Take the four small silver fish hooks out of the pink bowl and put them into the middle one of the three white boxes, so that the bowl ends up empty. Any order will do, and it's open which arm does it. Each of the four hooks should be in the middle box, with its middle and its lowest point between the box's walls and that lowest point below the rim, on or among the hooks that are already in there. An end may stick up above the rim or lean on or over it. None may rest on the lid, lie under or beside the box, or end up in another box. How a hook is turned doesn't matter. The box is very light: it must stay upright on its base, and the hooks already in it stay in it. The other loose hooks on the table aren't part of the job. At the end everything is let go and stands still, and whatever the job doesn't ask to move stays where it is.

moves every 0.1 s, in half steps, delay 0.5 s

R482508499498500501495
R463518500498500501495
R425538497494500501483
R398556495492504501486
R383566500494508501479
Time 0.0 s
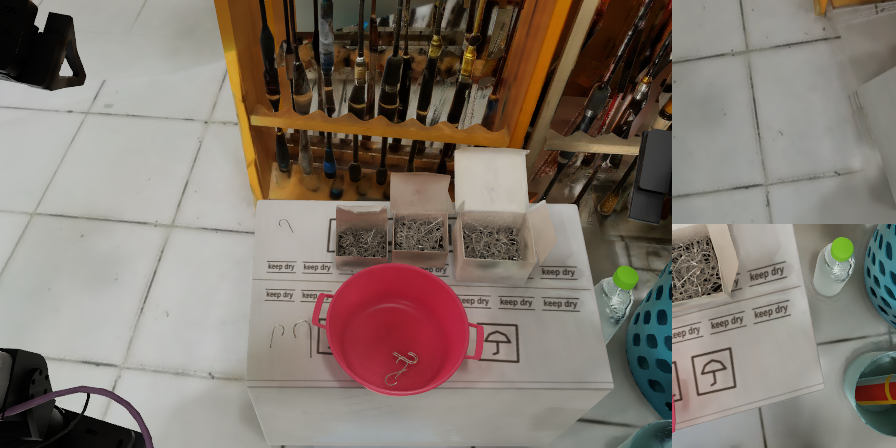C555 R573595320513590542596499472090 L425593364511588546596502474090

R384570504494514502485
R386576507496518502479
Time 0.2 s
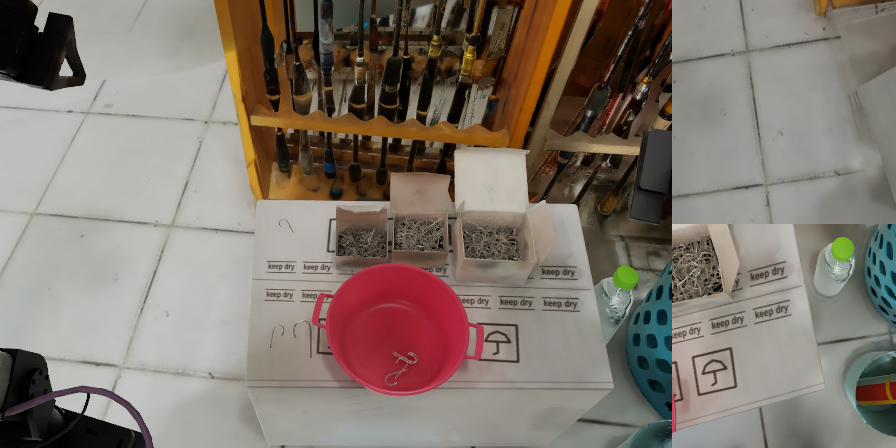C555 R571596320512590542596500473086 L425593364511588546596502474090

R388576508496518502486
R388580508498518501492
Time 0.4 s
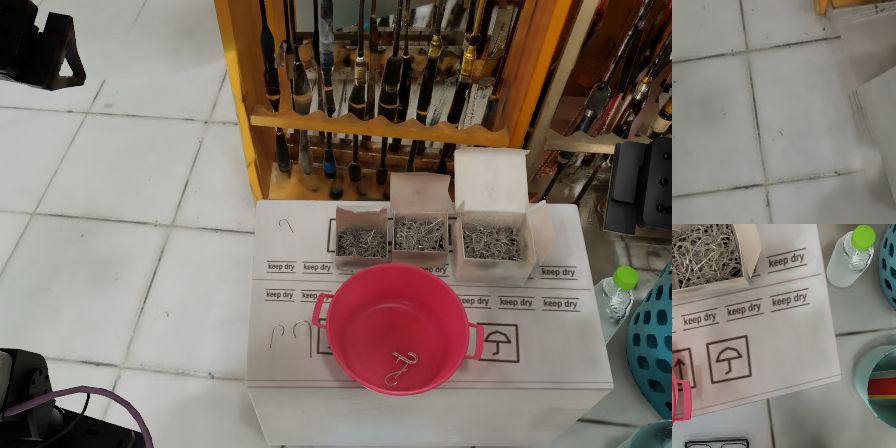C555 R562600319510591539598499478072 L425593364511588546596502474090

R389584510498518501500
R397586509499516503500
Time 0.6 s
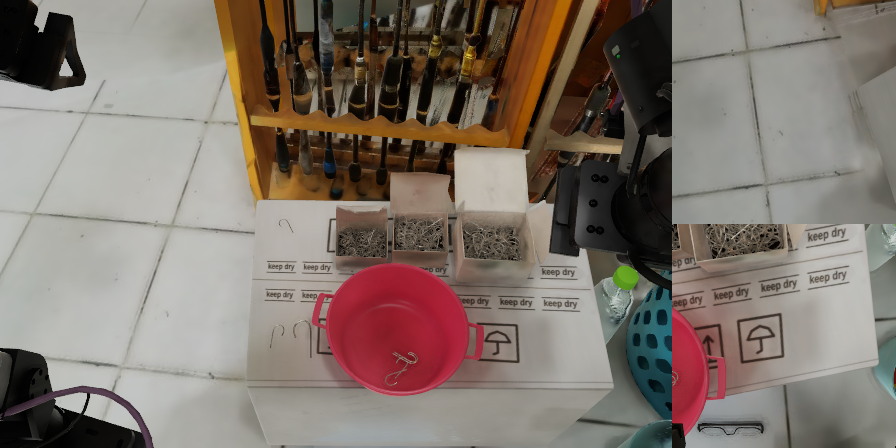C555 R551606318509593536598499480058 L425593364511588546596502474090

R404588508499514503500
R430568508501514502500
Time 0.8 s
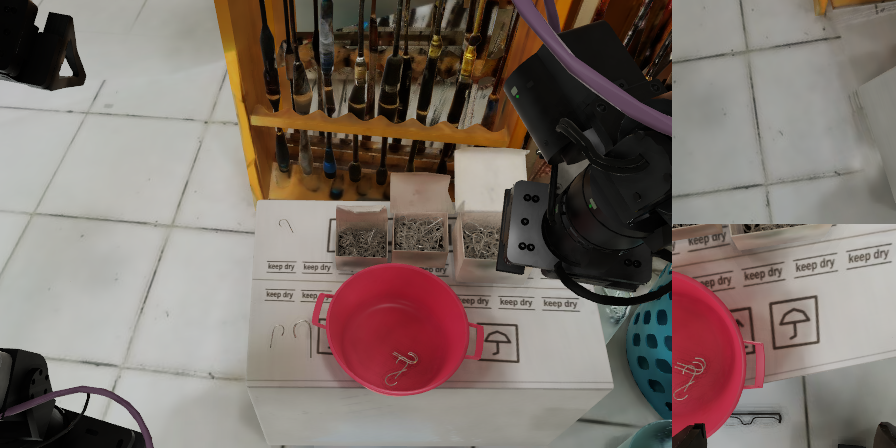C555 R538614318509594532598498479045 L425593364511588546596502474090

R449550508503512501500
R476526506503510501500
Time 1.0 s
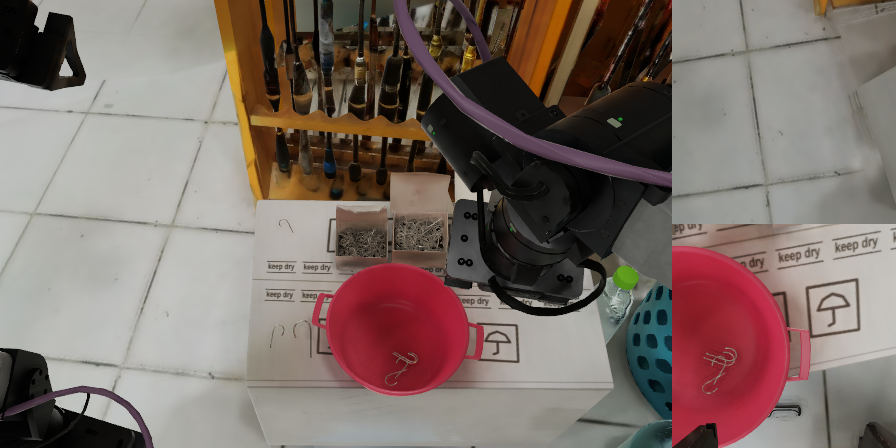C555 R528621318509595530598498478045 L425593364511588546596502474090

R493512505504506500500
R501508502
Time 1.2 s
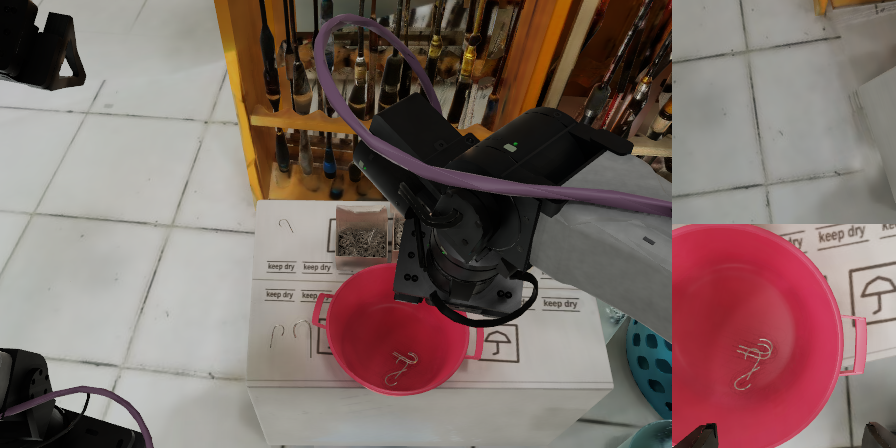C555 R522626318509596528597497477045 L425593364511588546596502474090

R504508498
R506506498
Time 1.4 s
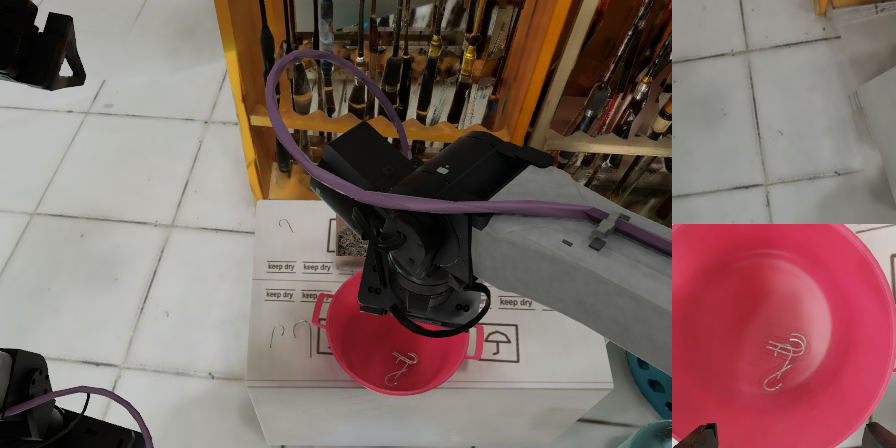C555 R517631318509596527597498475045 L425593364511588546596502474090

R506504498
R506502498
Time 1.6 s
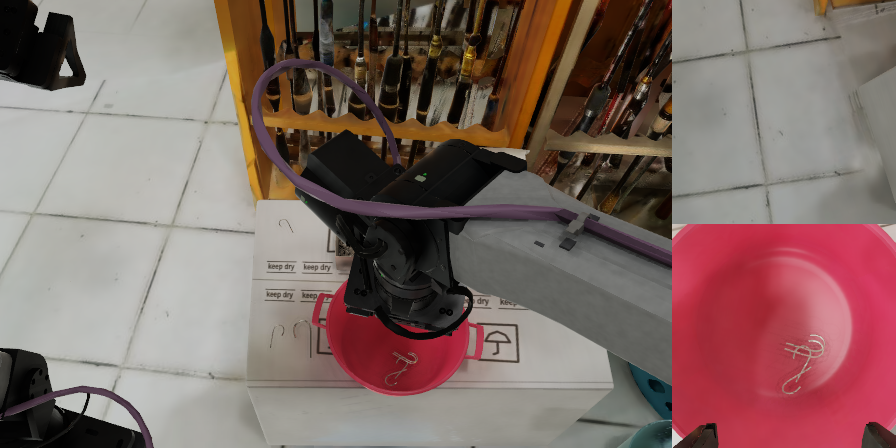C555 R516632319508596528596500473045 L425593364511588546596502474090

R504502498
R504502498
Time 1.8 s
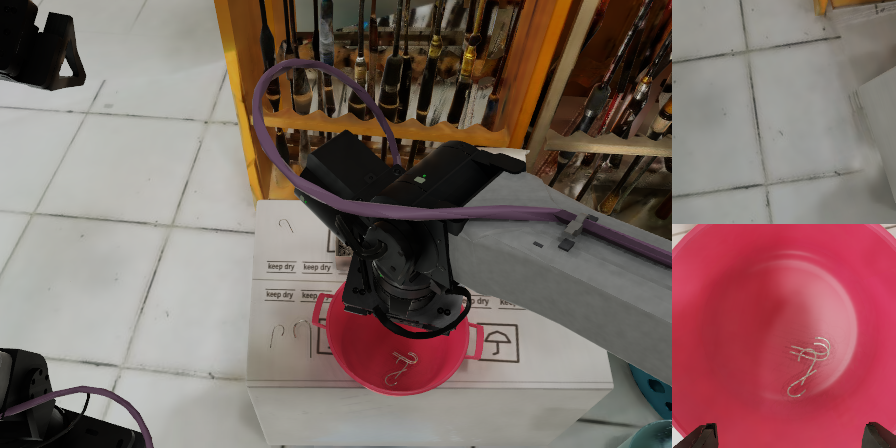C555 R515632319508596529596500473045 L425593364511588546596502474090

hold
hold
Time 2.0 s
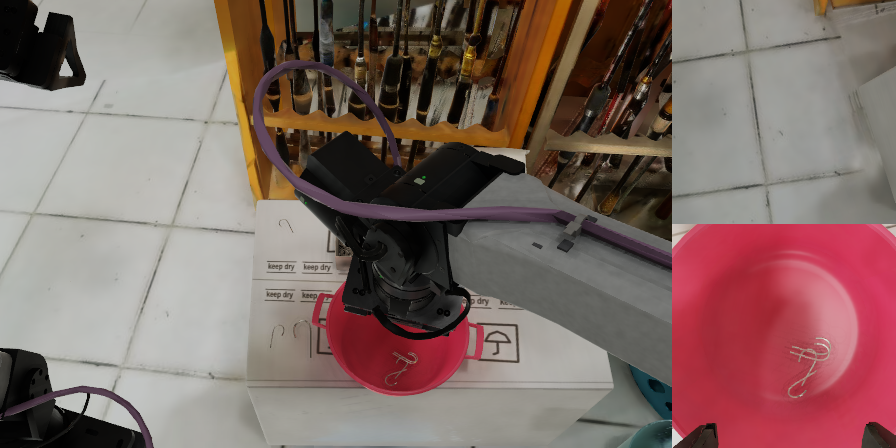C555 R516633319508596528596500473045 L425593364511588546596502474090

hold
hold
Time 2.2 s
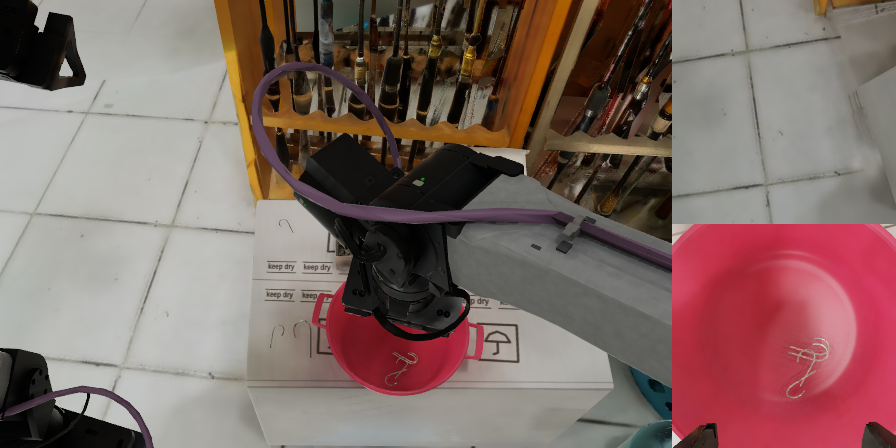C555 R516633319509595529596499473045 L425593364511588546596502474090

R502518499494500502508
R503536501491502504508
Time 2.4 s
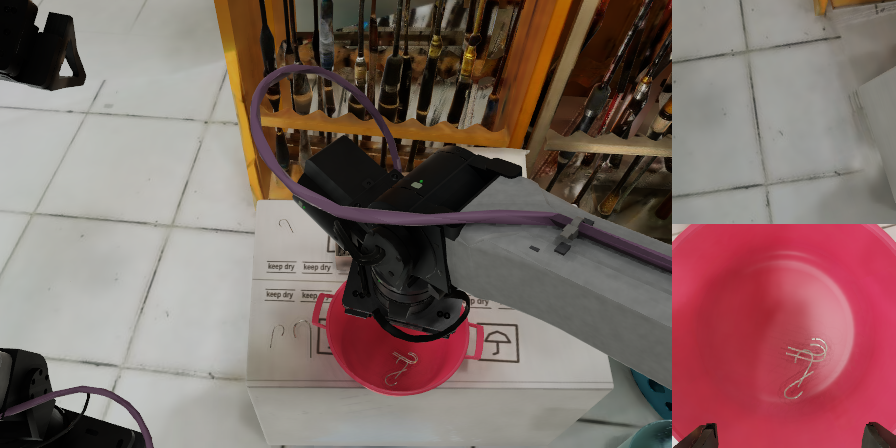C555 R516633319509595529596499472045 L425593364511588546596502474090

R506578504483502511505
R503610507476504519500
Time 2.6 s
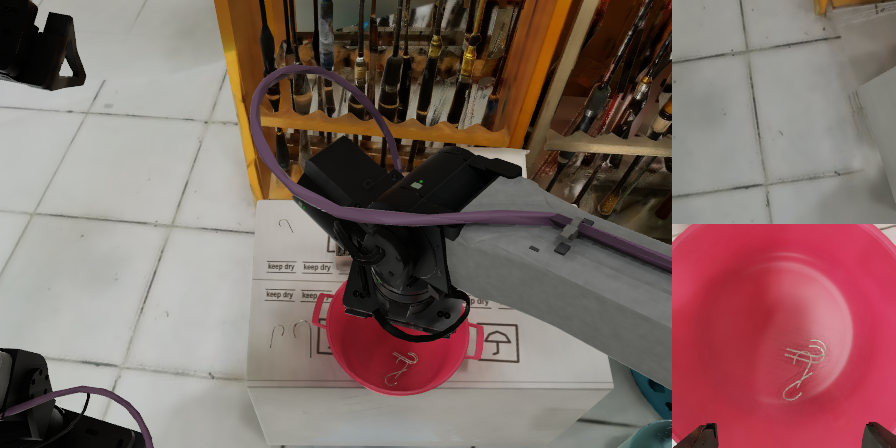C555 R516633319510595529596499472045 L425593364511588546596502474090

R502630510474504522490
R490628513478500525490
R478594516488496523494
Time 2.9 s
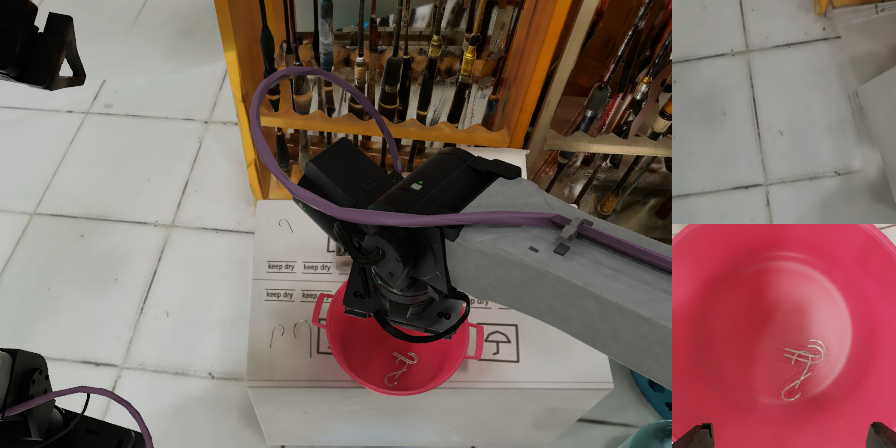C555 R517634318510595528596498472052 L425593364511588546596502474090

R475564517496494521500
R476534515500494515500
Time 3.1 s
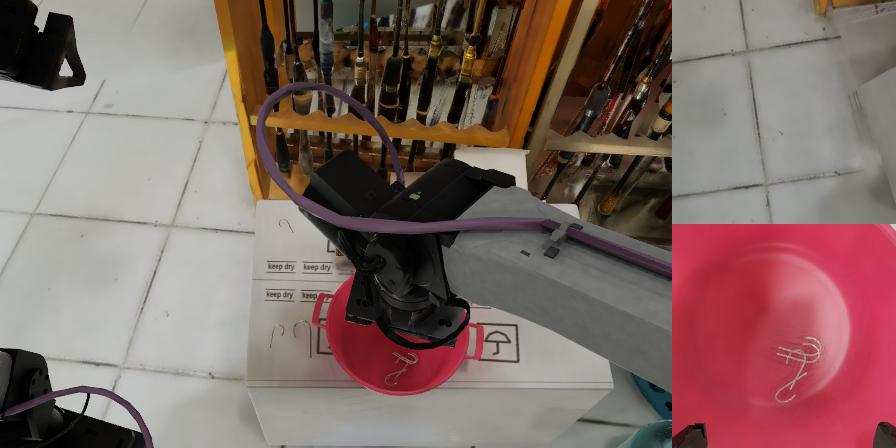C555 R519642318510597523595497470052 L425593364511588546596502474090

R482522510498494512500
R488516507497496508500
